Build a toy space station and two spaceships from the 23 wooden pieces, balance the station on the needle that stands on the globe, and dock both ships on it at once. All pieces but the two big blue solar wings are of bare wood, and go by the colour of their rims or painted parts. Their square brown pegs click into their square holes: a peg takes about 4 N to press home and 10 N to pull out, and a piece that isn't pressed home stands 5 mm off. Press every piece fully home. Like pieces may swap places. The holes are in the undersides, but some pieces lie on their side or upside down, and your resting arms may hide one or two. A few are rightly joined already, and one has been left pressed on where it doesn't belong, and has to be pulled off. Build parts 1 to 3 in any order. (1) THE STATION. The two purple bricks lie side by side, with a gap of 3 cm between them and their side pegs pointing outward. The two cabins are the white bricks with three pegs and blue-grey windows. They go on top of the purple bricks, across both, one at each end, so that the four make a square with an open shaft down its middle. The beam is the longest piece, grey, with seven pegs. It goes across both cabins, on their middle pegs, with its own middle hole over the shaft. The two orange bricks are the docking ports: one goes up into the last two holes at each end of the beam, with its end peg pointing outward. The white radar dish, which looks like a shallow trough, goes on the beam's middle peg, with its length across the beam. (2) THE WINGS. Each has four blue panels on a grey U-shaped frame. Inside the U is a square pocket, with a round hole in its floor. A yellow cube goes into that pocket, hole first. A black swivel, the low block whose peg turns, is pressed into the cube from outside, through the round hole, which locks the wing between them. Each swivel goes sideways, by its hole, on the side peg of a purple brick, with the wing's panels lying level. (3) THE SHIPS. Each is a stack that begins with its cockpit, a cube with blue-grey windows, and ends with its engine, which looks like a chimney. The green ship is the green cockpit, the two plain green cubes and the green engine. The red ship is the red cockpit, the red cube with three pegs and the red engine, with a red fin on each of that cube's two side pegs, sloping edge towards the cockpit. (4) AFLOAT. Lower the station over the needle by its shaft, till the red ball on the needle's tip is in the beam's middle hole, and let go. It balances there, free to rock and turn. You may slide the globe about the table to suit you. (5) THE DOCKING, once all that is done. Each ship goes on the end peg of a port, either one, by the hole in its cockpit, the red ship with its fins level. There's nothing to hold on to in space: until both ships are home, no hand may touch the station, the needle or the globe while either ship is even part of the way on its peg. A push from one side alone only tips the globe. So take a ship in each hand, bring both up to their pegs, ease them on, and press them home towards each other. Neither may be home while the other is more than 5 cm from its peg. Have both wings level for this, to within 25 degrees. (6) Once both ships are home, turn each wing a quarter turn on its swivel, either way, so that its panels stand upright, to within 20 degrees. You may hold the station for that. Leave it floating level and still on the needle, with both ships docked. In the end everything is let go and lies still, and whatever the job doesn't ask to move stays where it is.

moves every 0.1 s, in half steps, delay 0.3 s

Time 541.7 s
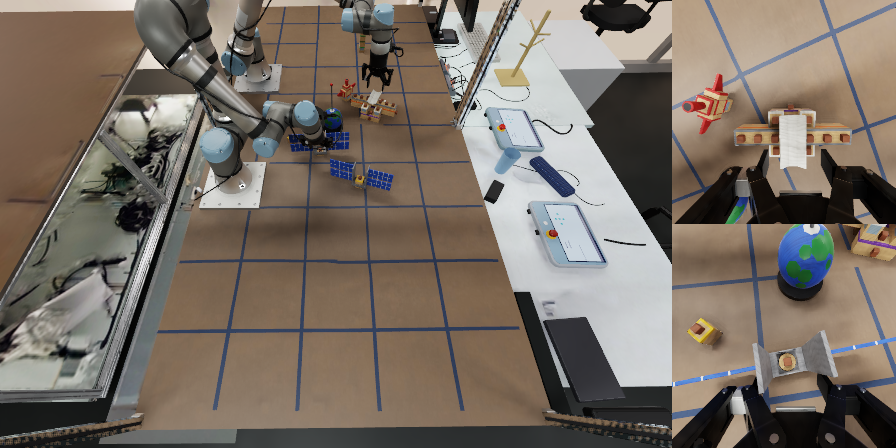C560 R480733481509592538599497486071 L545711550501600500592500462068

R493388466
R495370476
R496352485
R497338492
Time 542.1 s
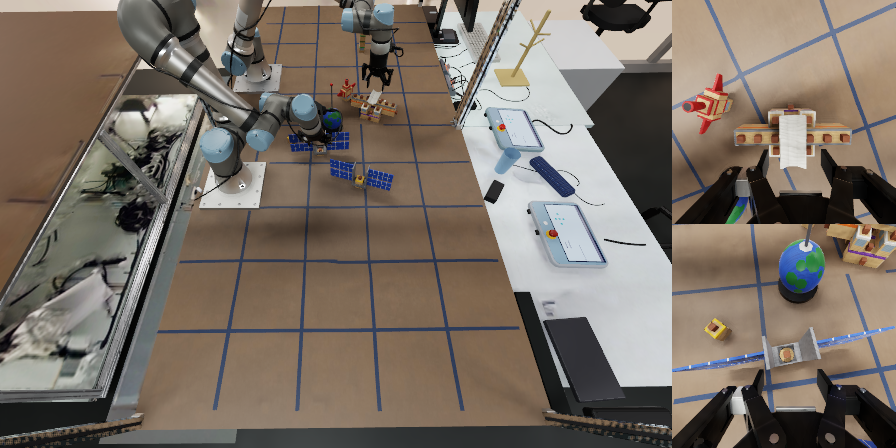C560 R479723477509592539599497486071 L545711550501600500592500462068

R498328495
R499322497
R498320499
R498320499
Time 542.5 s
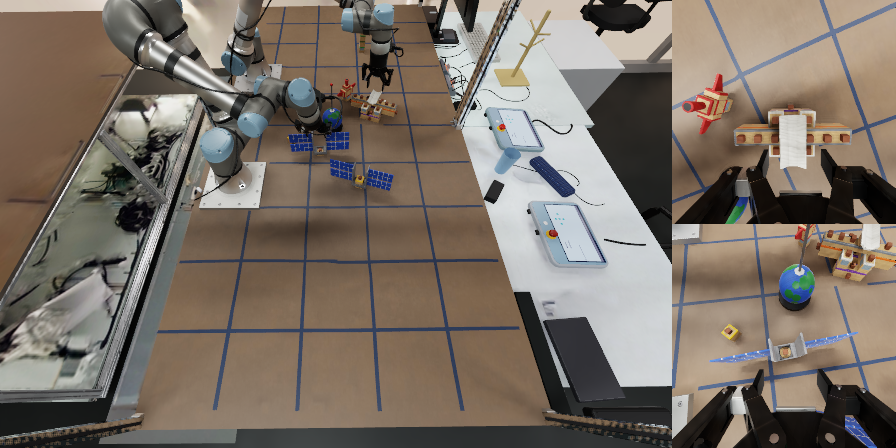C560 R479707475509592539599497486071 L545711550501600500592500462068

R497320501
R497320501
R497320501
R497362501500500500468
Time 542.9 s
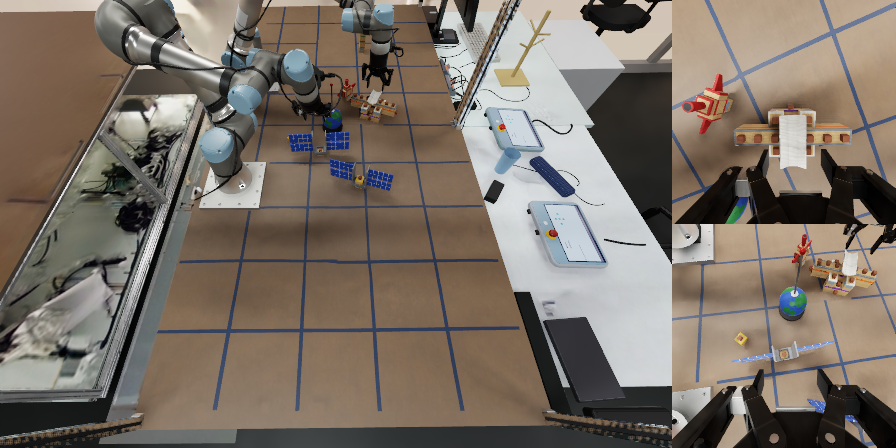C560 R479685474509592539599497486071 L545711550501600500592500462068

R496402500500500500468
R496444500500500500468
R498470499
R498484499500500500476
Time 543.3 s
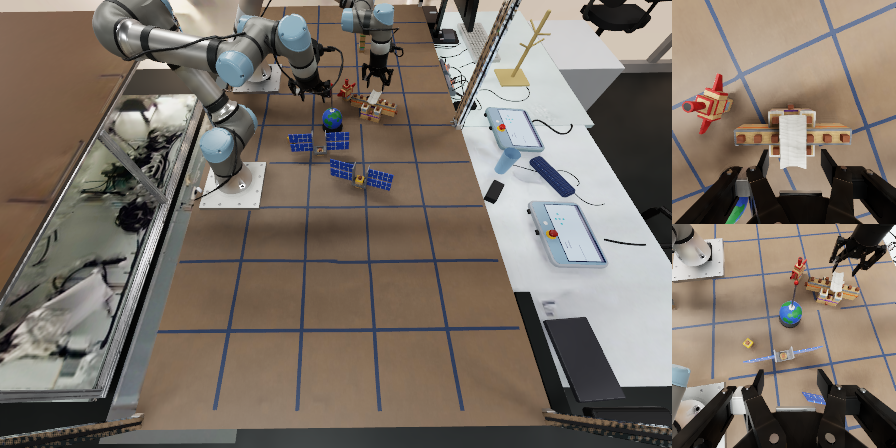C560 R479665474509592539599497486071 L545711550501600500592500462068

R500492500500500500491
R500496500
hold
hold
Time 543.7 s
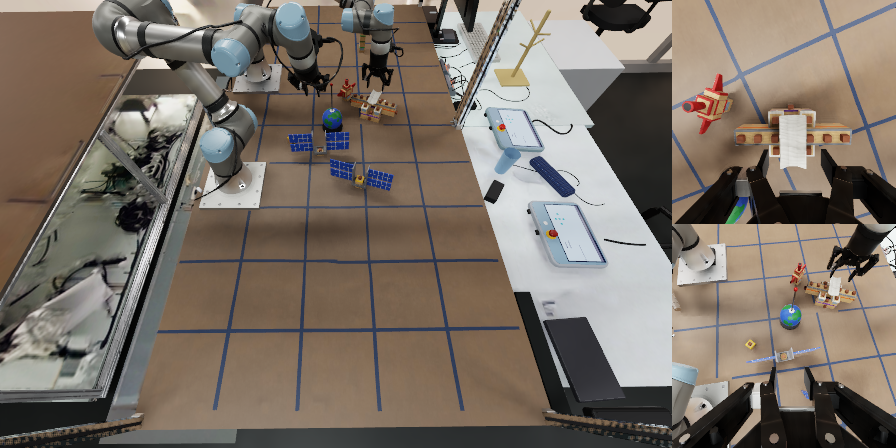C560 R479660475508592539599497486039 L545711550501600500592500462068

hold
R499506502
R499516506498504504500
R499532513497506507500
R497552523493510510500
R493574532491514516500
R488594543488520519500
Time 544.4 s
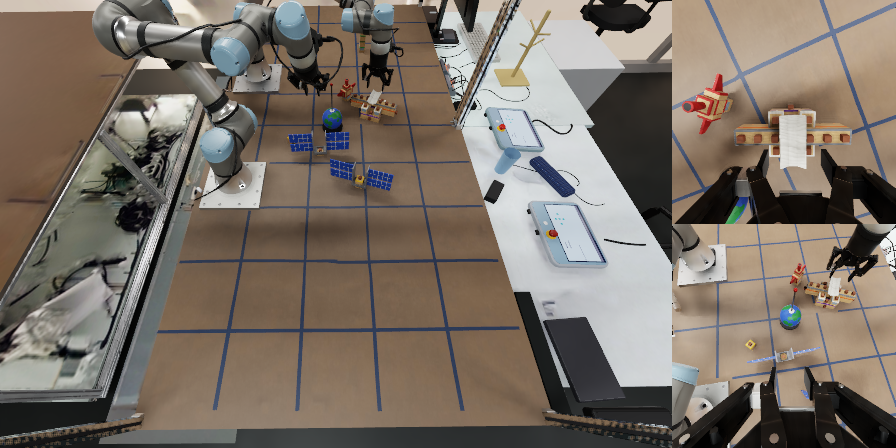C560 R479660475508592538599497485039 L545711550501600500592500462068

R481612553486524522500
R475628561483528523500
R466640568479530524500
R455650572477534523500
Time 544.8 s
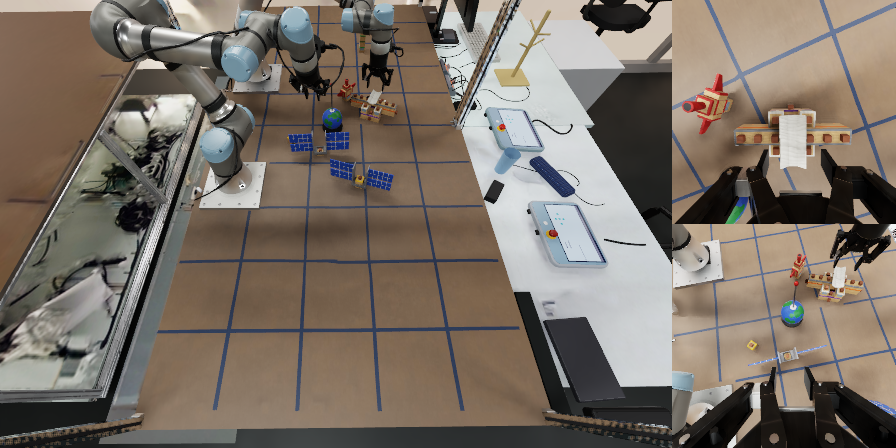C560 R478668478505594535598502480039 L545711550501600500592500462068

R445654576474536519500
R434656576473538517500
R424656574472538514500
R415652570472538510500
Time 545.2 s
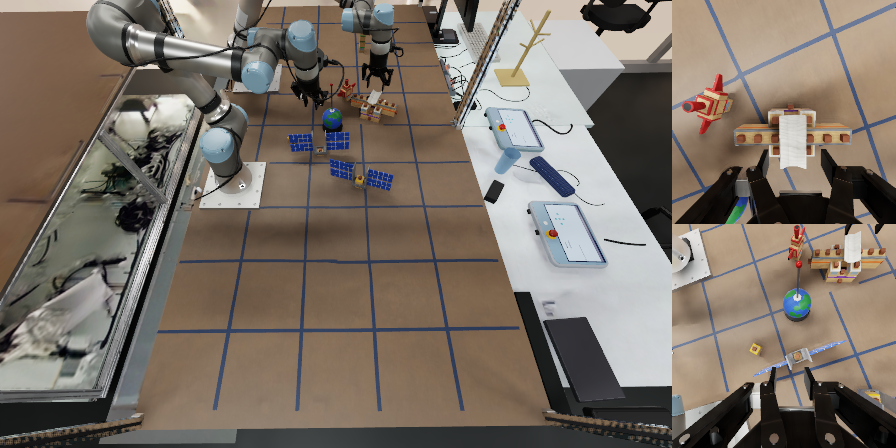C560 R475684486500596527594510467039 L545711550501600500592500462068

R409644563473538508500
R406636555474538504500
R406624546476536500500
R410610537479534498500
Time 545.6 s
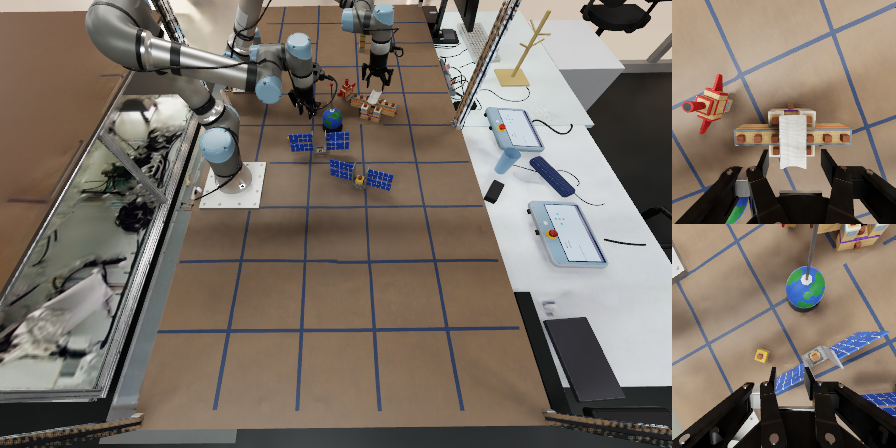C560 R466702495497599516587511452039 L545711550501600500592500462068

R416596529482530496500
R426580520485524495500
R437564514487520494500
R455546509491514496500
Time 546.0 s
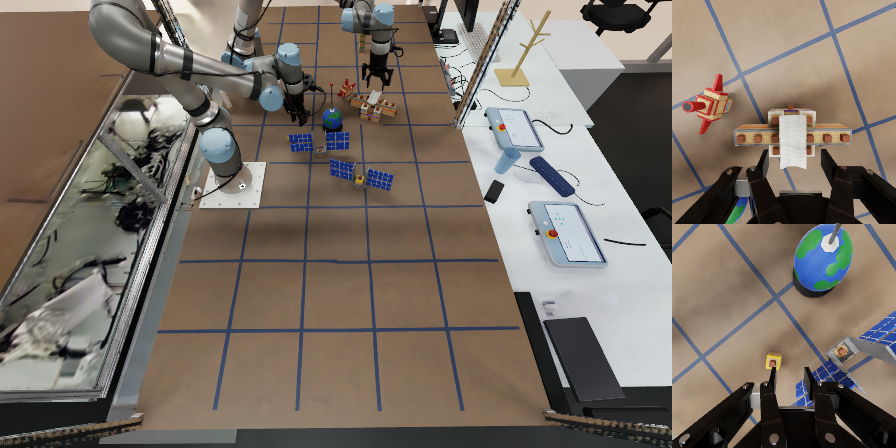C560 R455717501498600506578506438039 L545711550501600500592500462068

R470530504494510498500
R481518503496506498500
R491510500
R494506499
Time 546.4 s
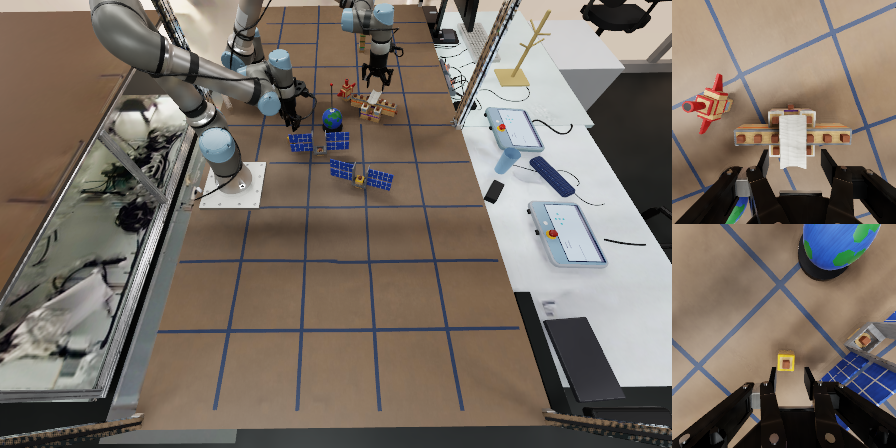C560 R448725503500600501572501431039 L545711550501600500592500462068

R496504500
hold
hold
hold
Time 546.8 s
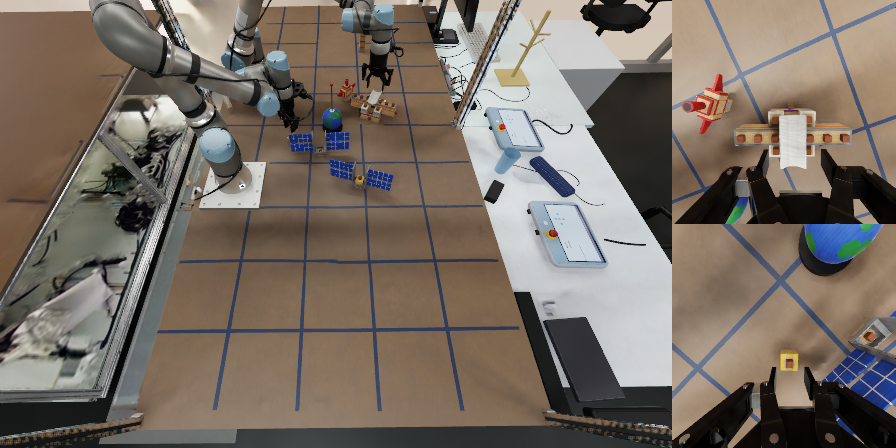C560 R446727503500600500571500430039 L545711550501600500592500462068

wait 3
R503506499
R503512497500502500500
R503522497
R503530497
R501534498
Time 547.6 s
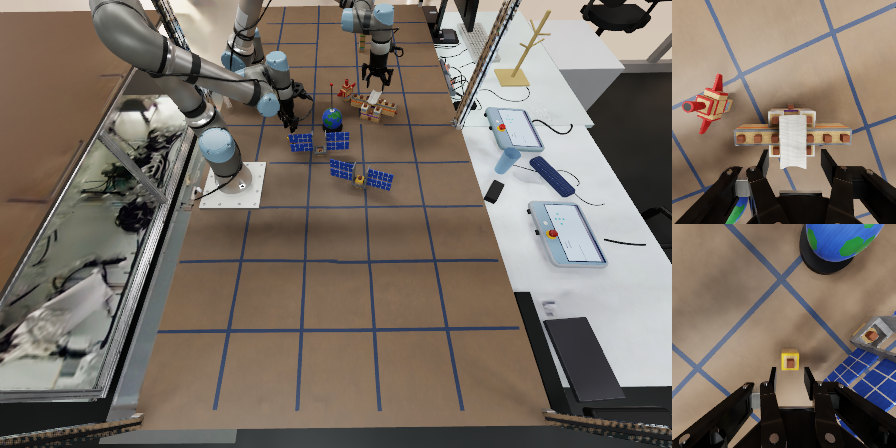C560 R446727503500600500571499430039 L545711550501600500592500462068

R501534498
R501532498
R501530498
R500524500
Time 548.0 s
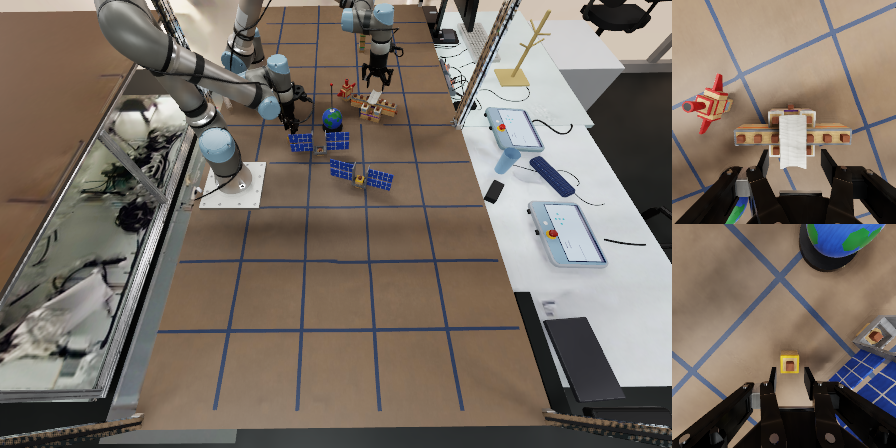C560 R446731503500600500571499429039 L545711550501600500592500462068

R500520500
R500514500
R500510500
R500506500500500500461
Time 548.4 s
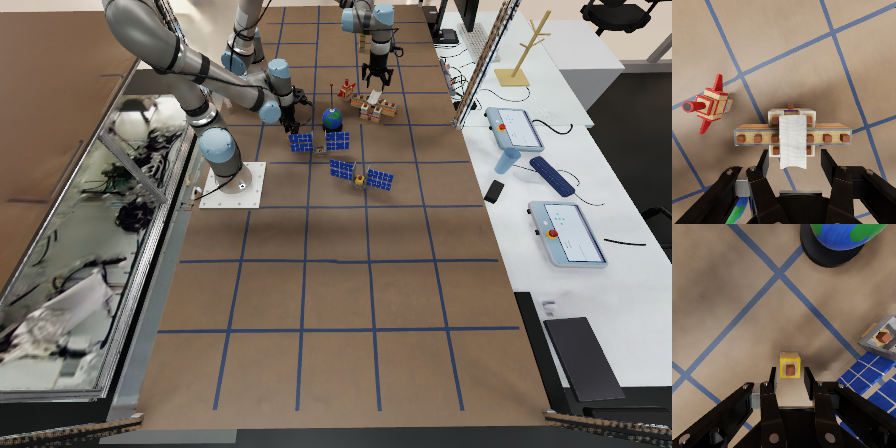C560 R446734503500600500570499429039 L545711550501600500592500462068

R500504500500500500461
R500502500500500500461
hold
R502500501500500500469
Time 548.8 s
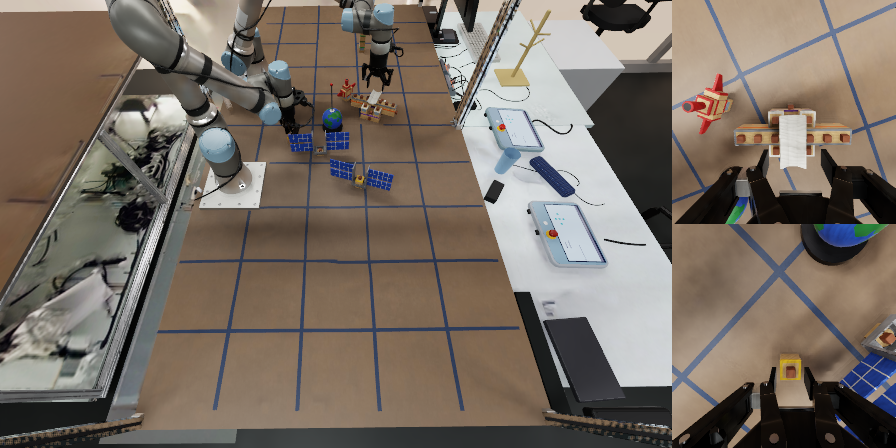C560 R446736503500600500570499429039 L545711550501600500592500462068

R502500501500500500484
R502500501500500500487
R500500500500500500487
R500500500500500500487
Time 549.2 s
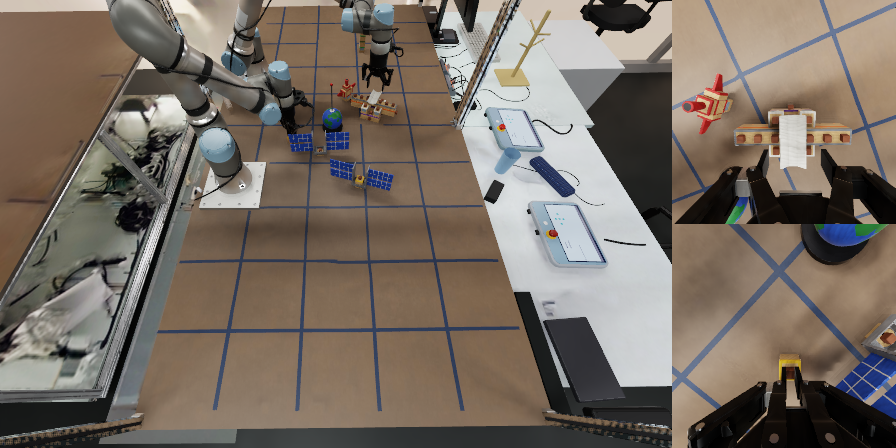C560 R446736503500600500570499429013 L545711550501600500592500462068

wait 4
R500454500
R500410500
R502366501
R502336501
R500366500
R498404499
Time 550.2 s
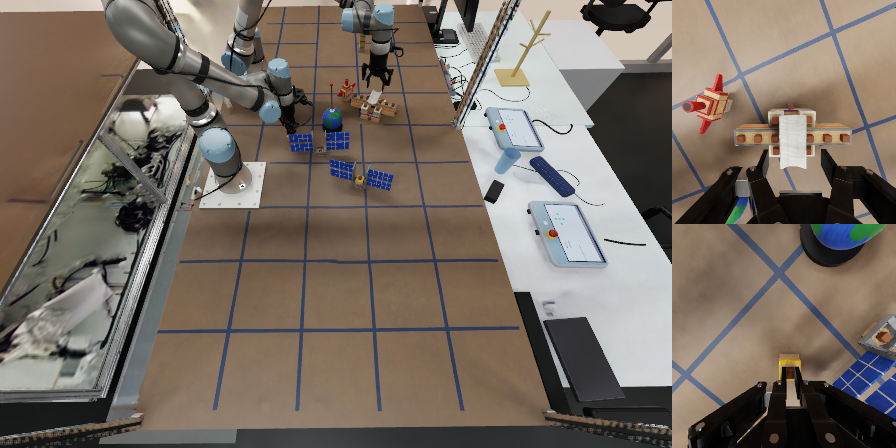C560 R446732503500600499570499429013 L545711550501600500592500462068

R498444499
R498470499
R500488500
hold
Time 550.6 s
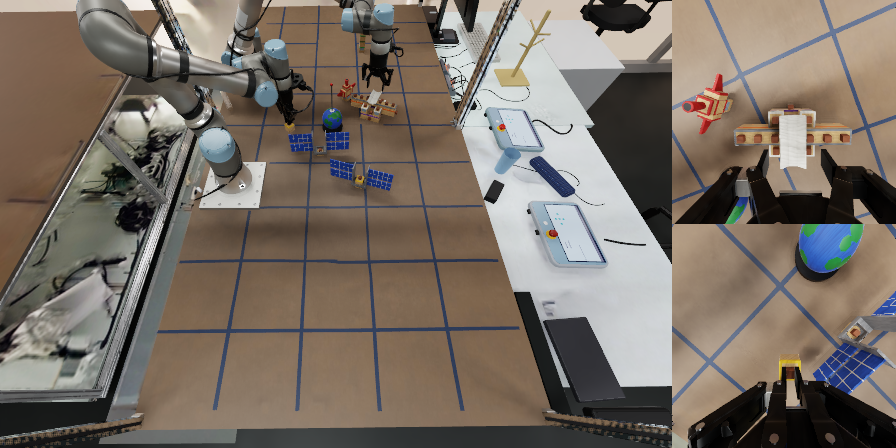C560 R446716503500600499570499429013 L545711550501600500592500462068

R502508501
R502510501
R502510501
R500510500
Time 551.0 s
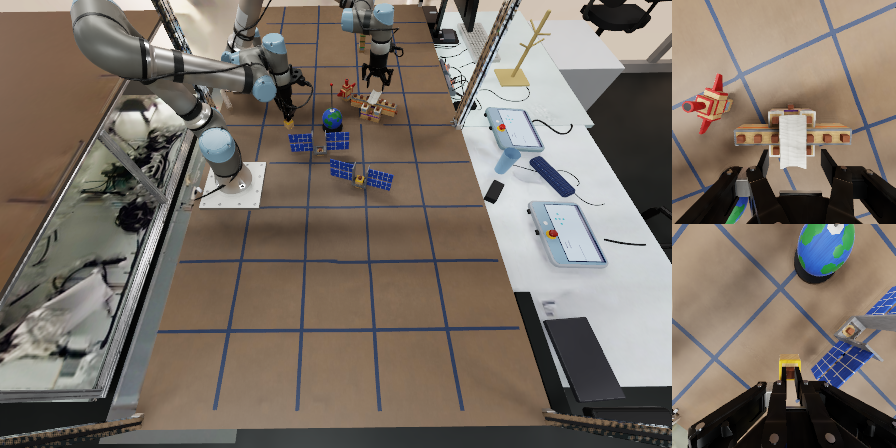C560 R446712503500600500570499429013 L545711550501600500592500462068

R498508499
R498504499
hold
hold
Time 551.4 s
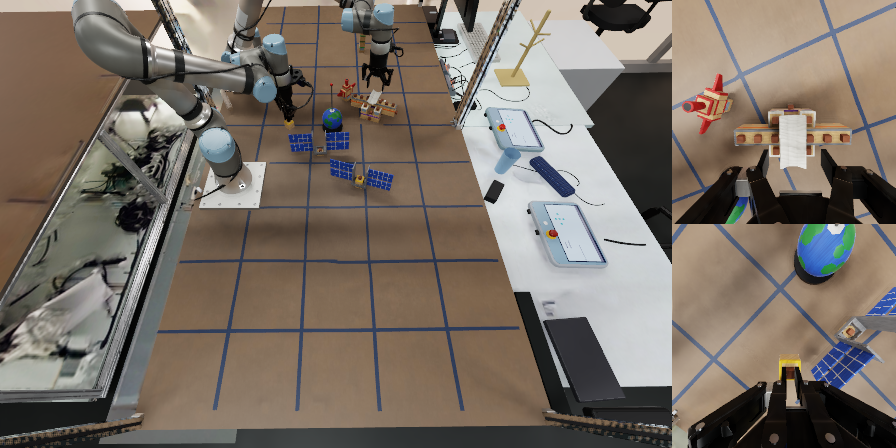C560 R446713503501600500570499429013 L545711550501600500592500462068

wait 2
R516492498500510500490
R554474491500534500490
R608450477500566500490
R657430459500596500490
R689416441500616500490
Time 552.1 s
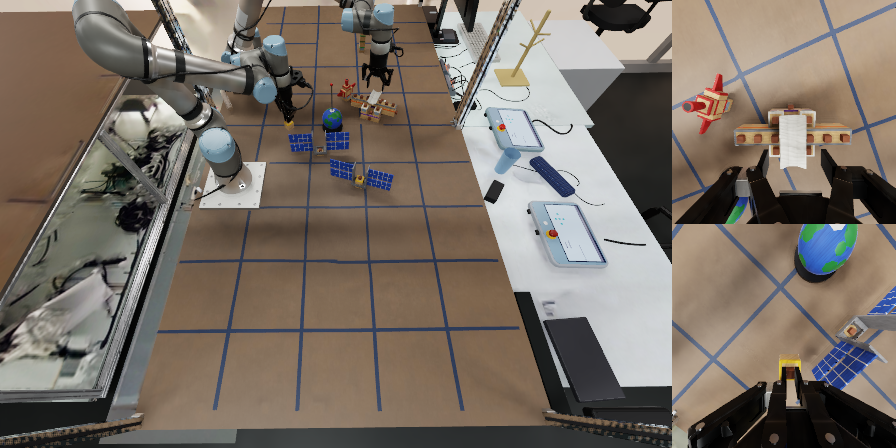C560 R446713503500600499570499428013 L545711550501600500592500462068

R692416431500618500490
R661430435500600500490
R611452450500570500490
R569470467500542500490
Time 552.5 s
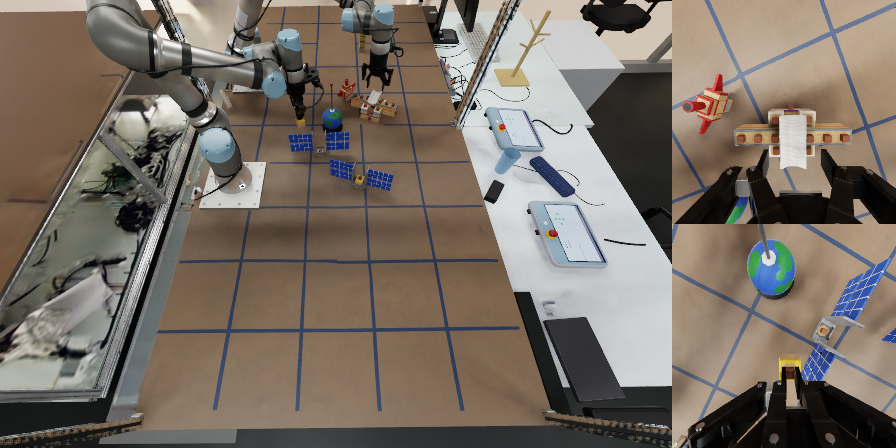C560 R462706499500600499541499409013 L545711550501600500592500462068

R537484481500522500490
R519492491500512500490
R509496495
R505498498
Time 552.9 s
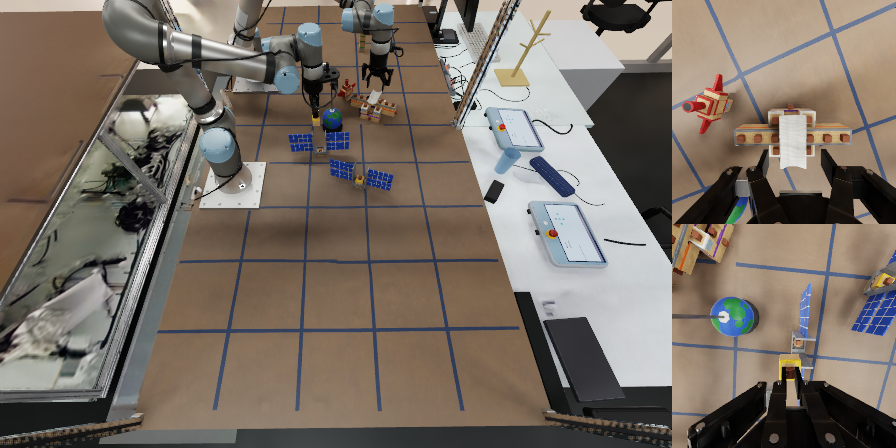C560 R478699493500600499509499400013 L545711550501600500592500462068

hold
hold
hold
hold
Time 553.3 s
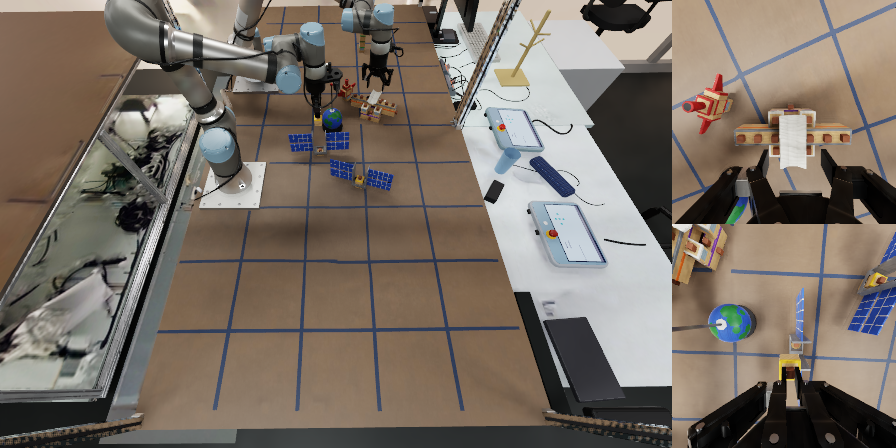C560 R479698492500600499505499400013 L545711550501600500592500462068

hold
R499516502
R504554502
R506604502
R504644502
R497660501
R492640499
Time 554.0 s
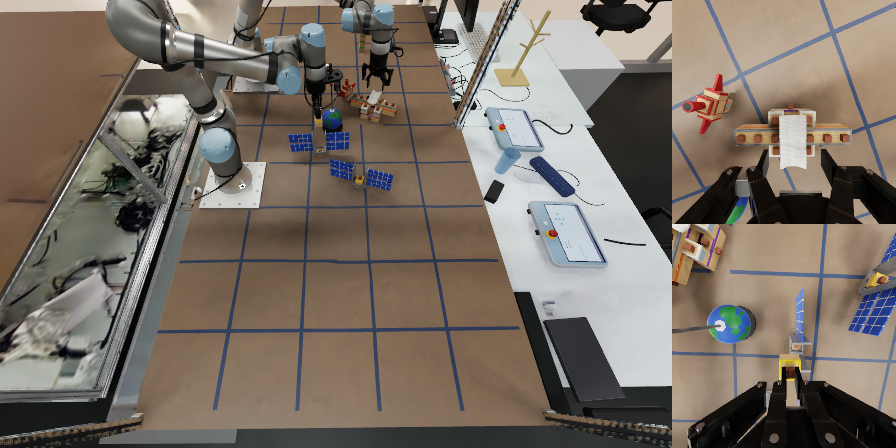C560 R480701492500600499504499400013 L545711550501600500592500462068

R492600499
R492560499
R496532500
R496516498
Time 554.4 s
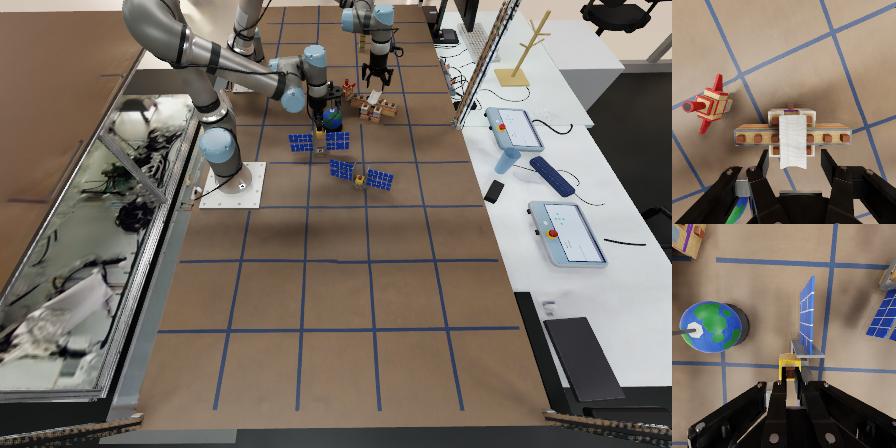C560 R480718492500600499505499400013 L545711550501600500592500462068

R498508499
R498504499
hold
hold
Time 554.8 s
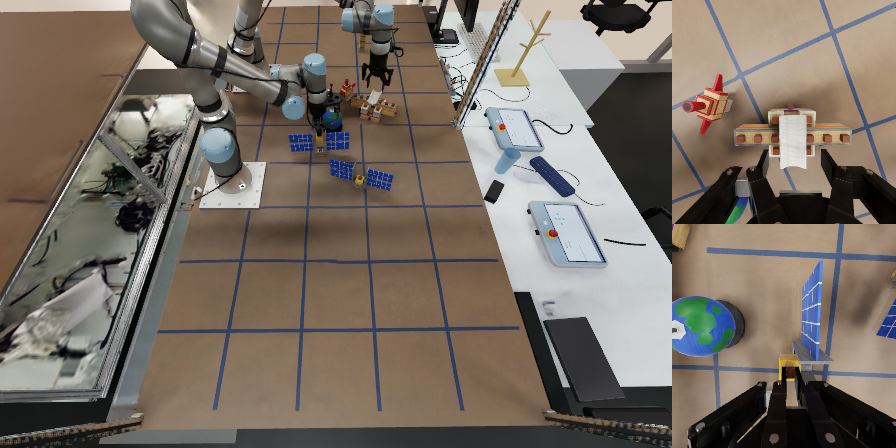C560 R480723492500600499505499400013 L545711550501600500592500462068

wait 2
R501504494
R501508487
R502512481
R501514477
R500512480
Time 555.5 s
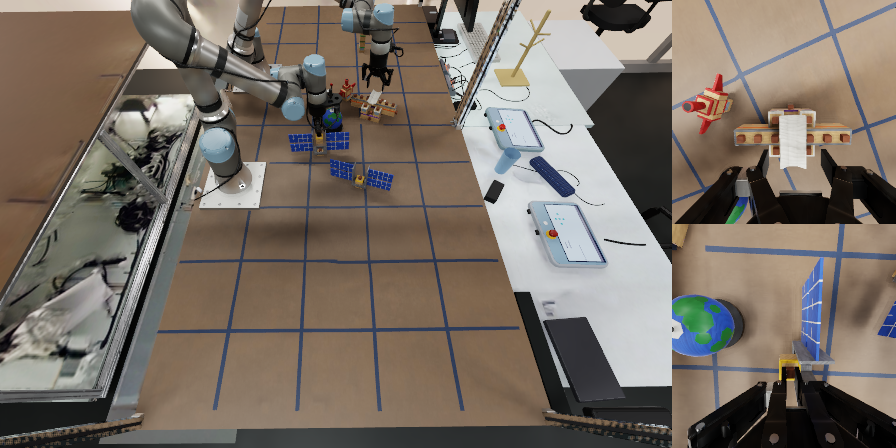C560 R479724492500600499505499400013 L545711550501600500592500462068

R501512478
R500512480
R502514479
R502514481
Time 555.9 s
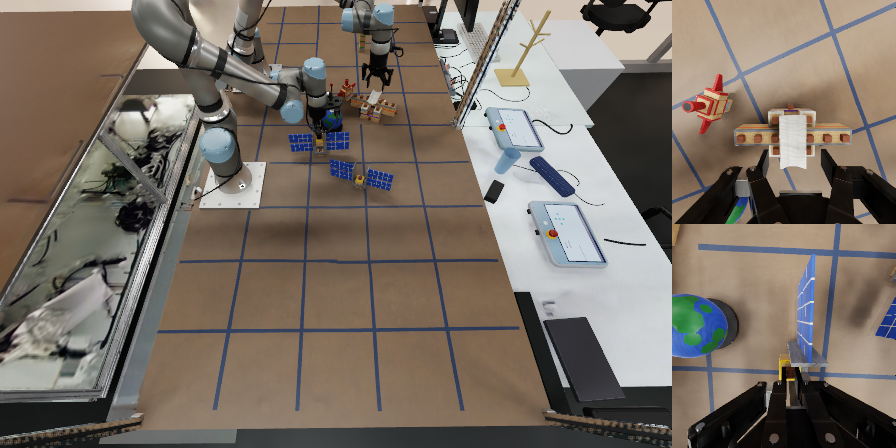C560 R479725489500600499505499400013 L545711550501600500592500462068

R502512481
R501512483
R501510487
R500510491
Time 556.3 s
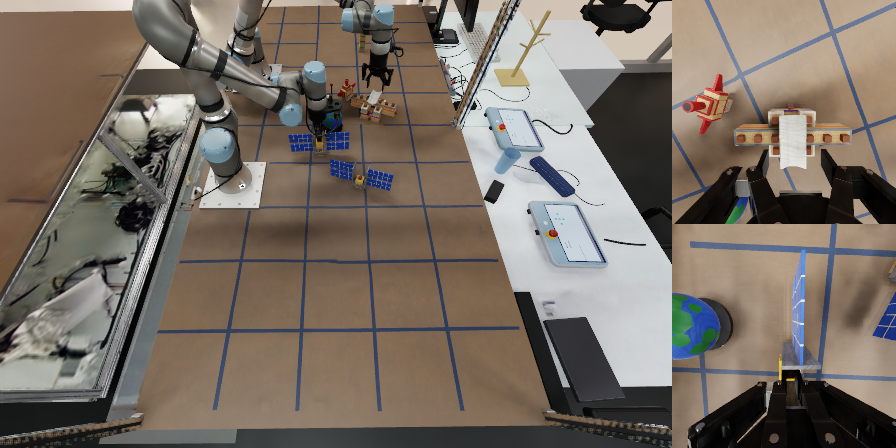C560 R480727487500600499505499400013 L545711550501600500592500462068

R500508496
R499506497
R500504500
R500504500
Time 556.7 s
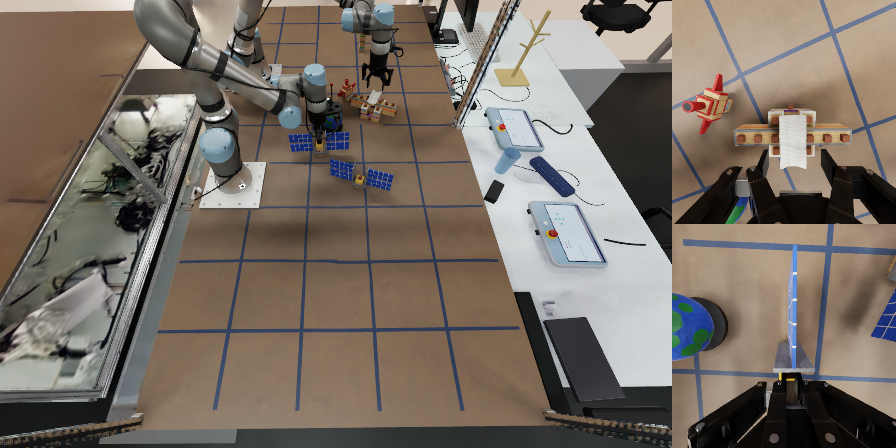C560 R480728485500600499505499400013 L545711550501600500592500462068

hold
R500504500
hold
hold
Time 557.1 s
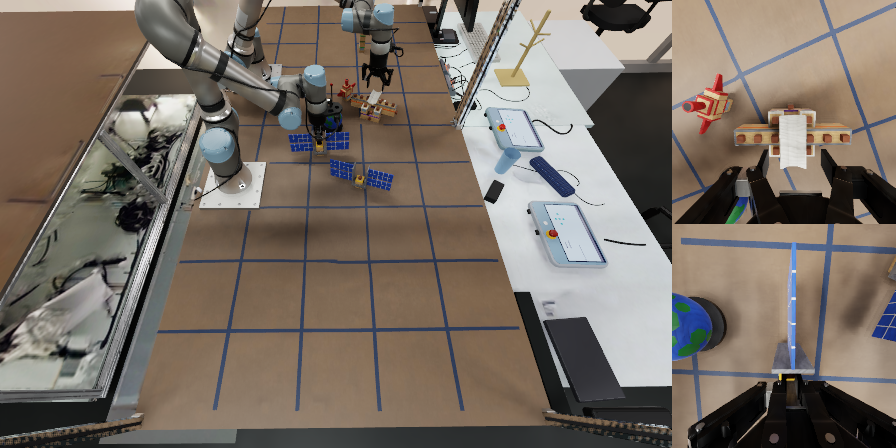C560 R480729485500600499505499400013 L545711550501600500592500462068

R500504500
hold
hold
R500504500
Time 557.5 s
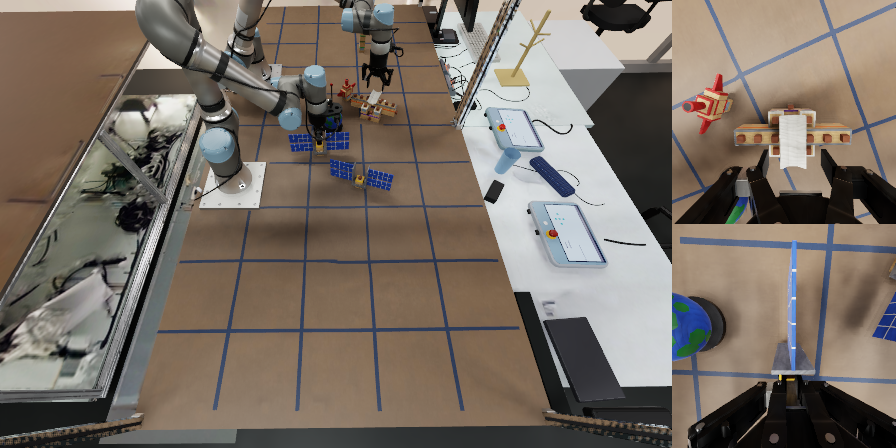C560 R480729485500600499505499400013 L545711550501600500592500462068

hold
hold
R500504500
R500504500
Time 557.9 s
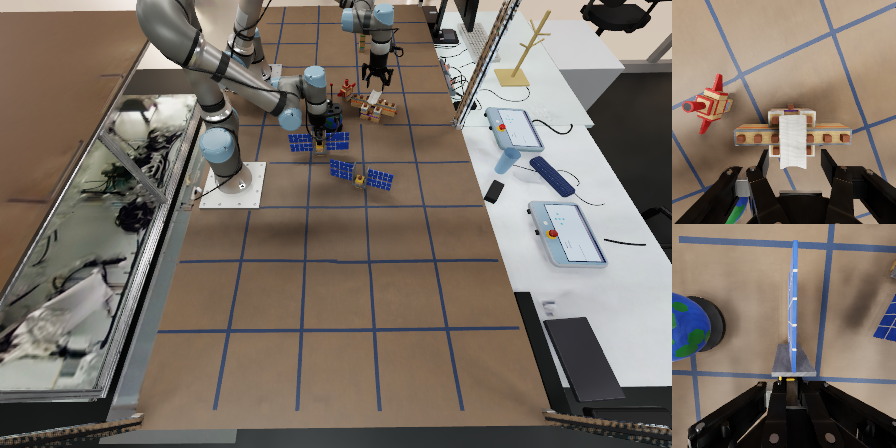C560 R480730485500600499505499400013 L545711550501600500592500462068

R500506500
R500506500
R500506500
R500508500
R500506500
R500506500
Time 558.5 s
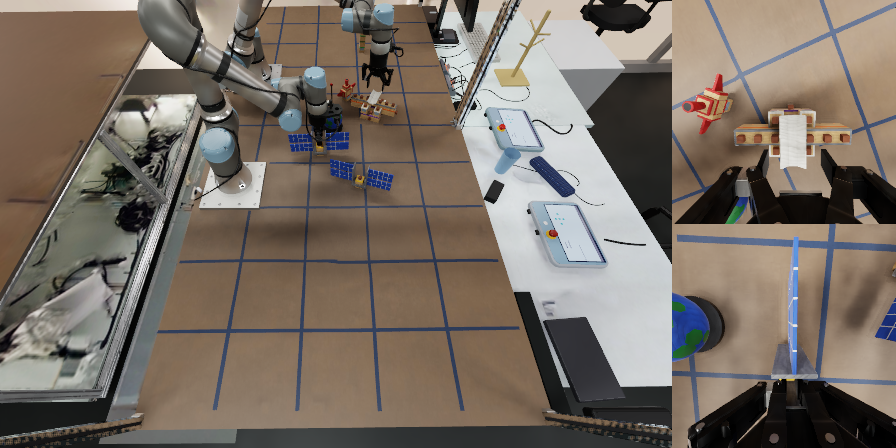C560 R480730485500600499505499400013 L545711550501600500592500462068

R500504500
hold
R500502500
hold
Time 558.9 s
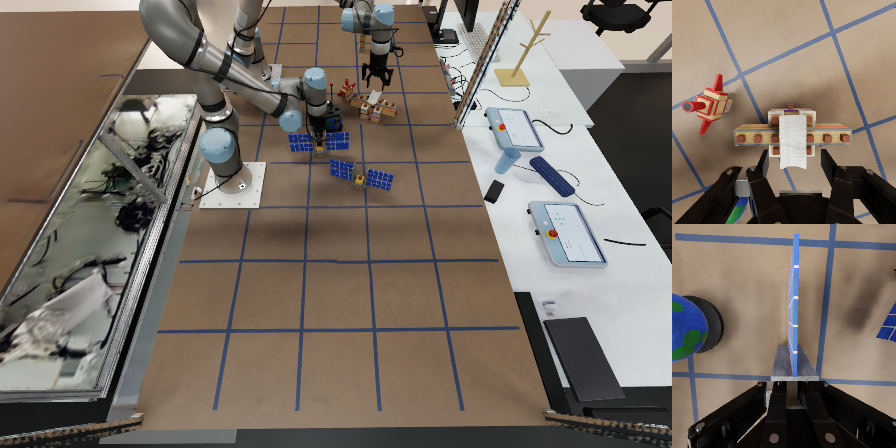C560 R480731485500600499505499400013 L545711550501600500592500462068

R500502500
hold
R500502500
hold
hold
R500502500
hold
hold
R500504500
R500500500
hold
R498498499
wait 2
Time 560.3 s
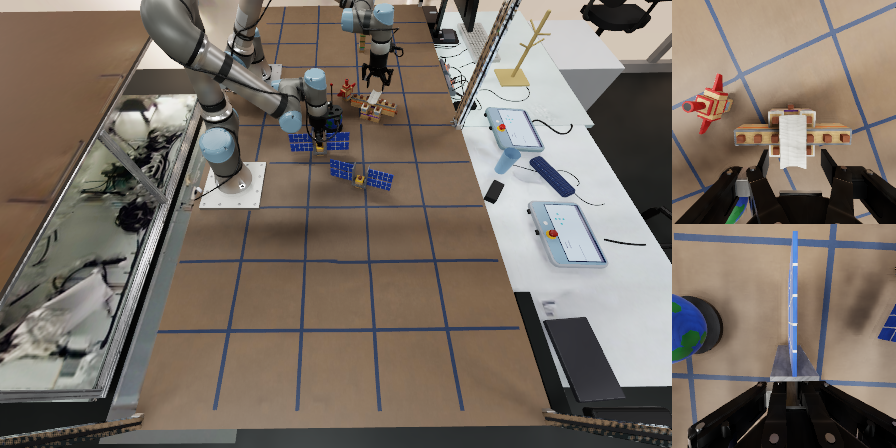C560 R480732485500600499505499400013 L545711550501600500592500462068

hold
R498498499500500500524
R500498500500500500524
R500498500500500500524
R500498500500500500524
R500498500500500500522
R500498500500500500506
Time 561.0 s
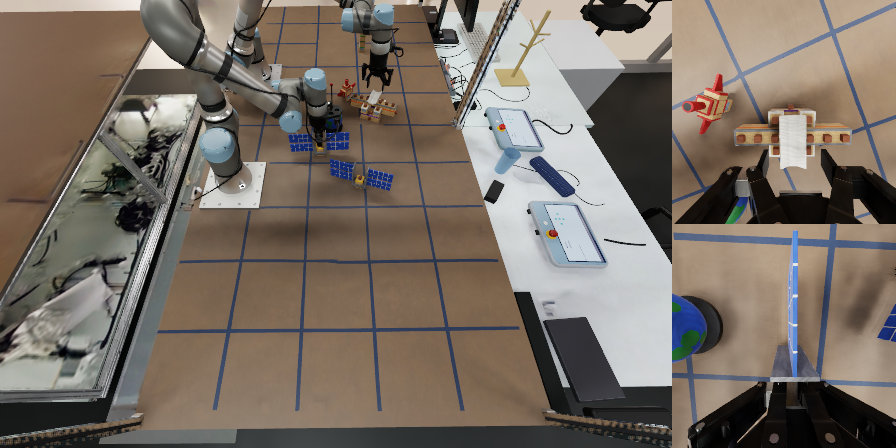C560 R480732485500600499505499400014 L545711550501600500592500462068

hold
hold
hold
hold
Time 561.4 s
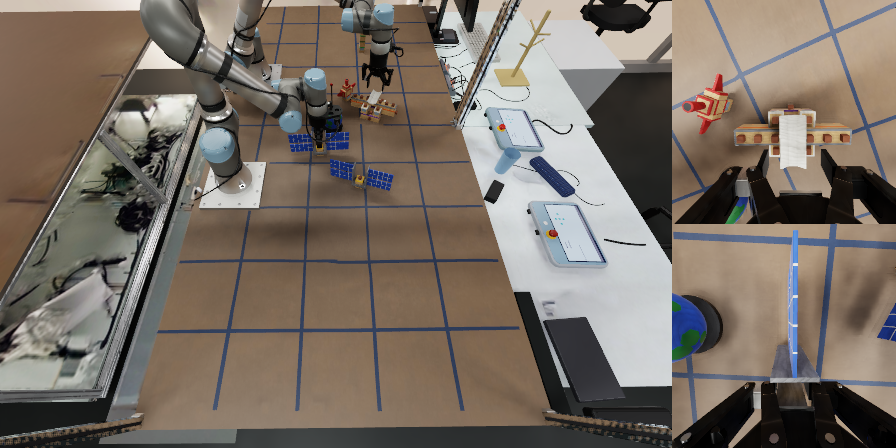C560 R480732485500600499505499400037 L545711550501600500592500462068

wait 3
R500458500
R500416500
R500376500
R500350500
R497376501500500500540
R497412501500500500540
R496448500500500500540
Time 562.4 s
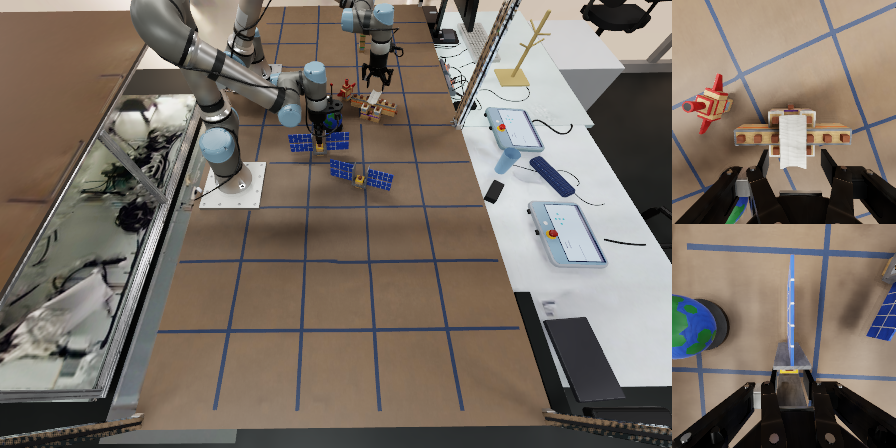C560 R480723485500600499505499400037 L545711550501600500592500462068

R497474501500500500540
R497488501500500500540
R500494500500500500528
R500498500500500500513
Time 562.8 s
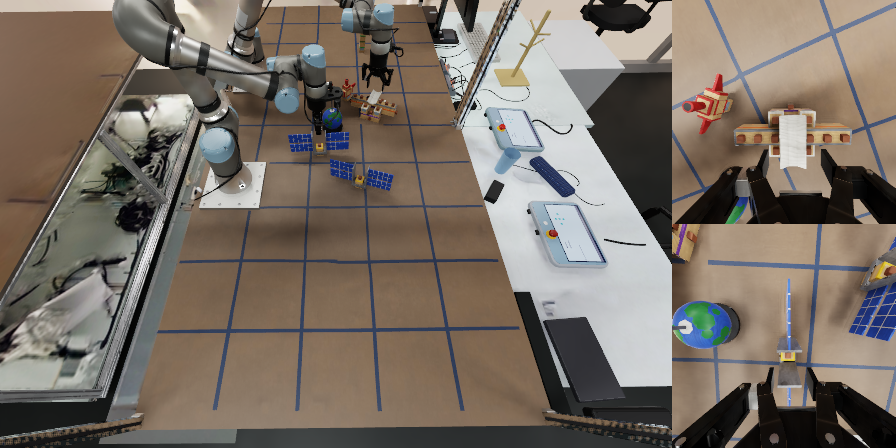C560 R480711485500600499505499400052 L545711550501600500592500462068

R500498500500500500511
R500500500500500500507
hold
hold
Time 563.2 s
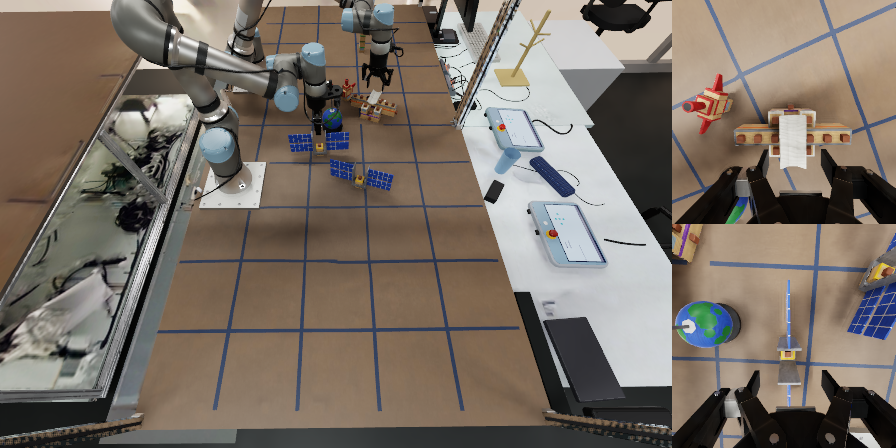C560 R480710485500600499505499400084 L545711550501600500592500462068

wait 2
R500502500500494500500
R498502499502488501500
R499502497504480502500
R500504496506472501500
R499504493506464501500
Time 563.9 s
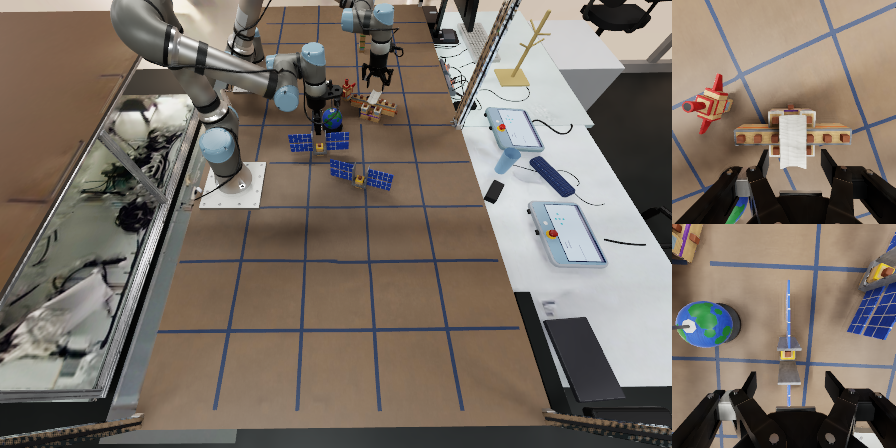C560 R480710485500600499505499400088 L545711550501600500592500462068

R499504493508456501500
R499504493509450500500
R500504491509444500500
R498504490512438498500
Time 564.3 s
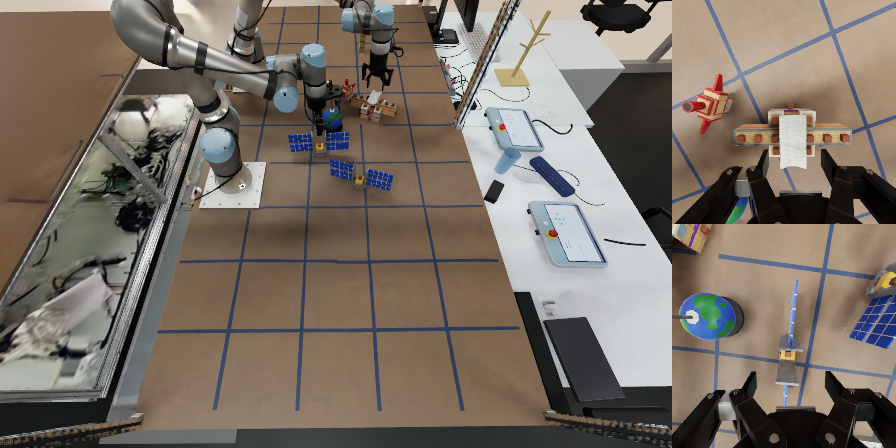C560 R480710485500600501516501401088 L545711550501600500592500462068

R498506490512434498500
R498506490512430497500
R498506490513426495500
R498504488514424493500
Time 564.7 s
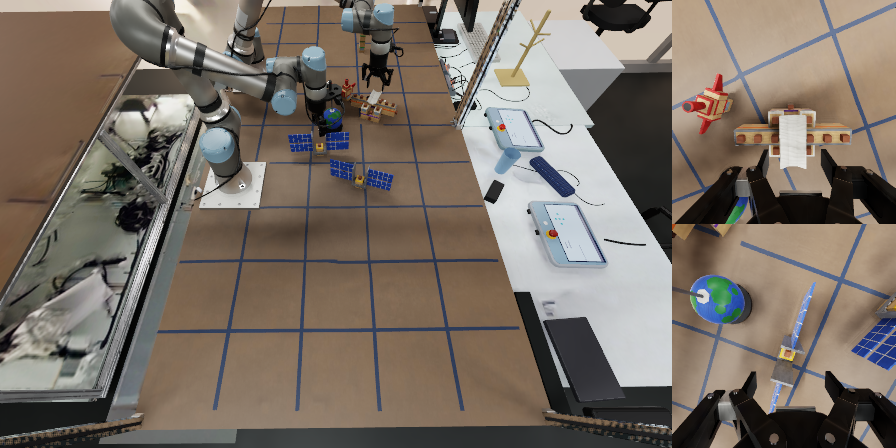C560 R480711484499600505538505408088 L545711550501600500592500462068

R500504489514422493500
R500504489515422491500
R500504489516422489500
R500504491516424489500
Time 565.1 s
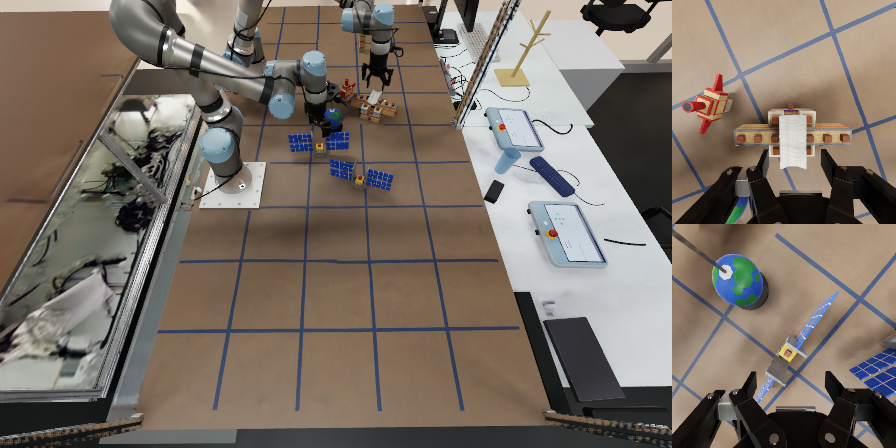C560 R480711482499599510564509424088 L545711550501600500592500462068

R500502491515426487500
R500502491515428487500
R500502491513432486500
R500502491513436486500
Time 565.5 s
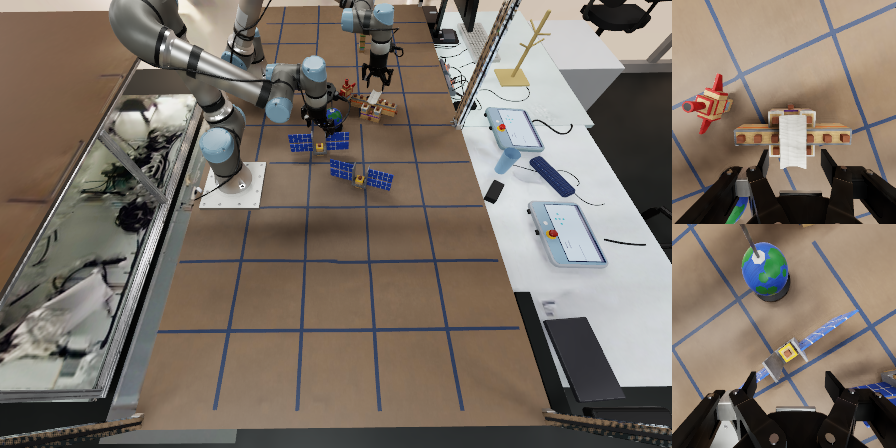C560 R480712481498599516585510449088 L545711550501600500592500462068

R501502492510442487500
R501500494510448487500
R501500494509454489500
R500500496507462490500
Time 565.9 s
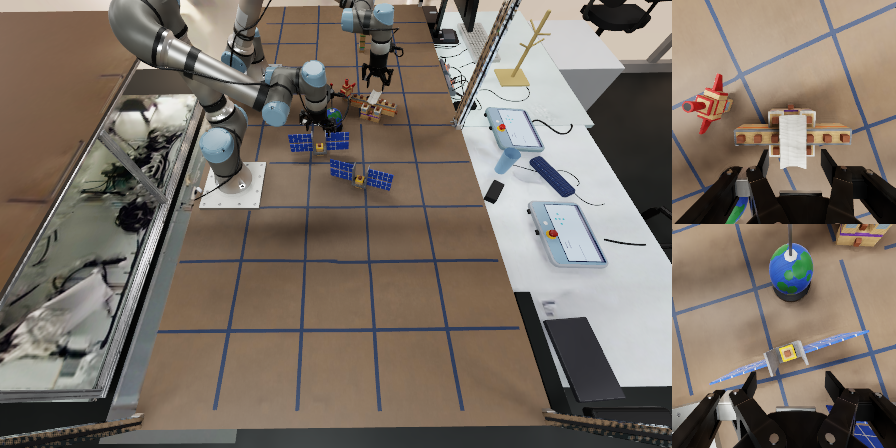C560 R480712480499598521597506476088 L545711550501600500592500462068

R500500496506470492500
R499502497505478493500
R499502497502486496500
R498502499501492498500
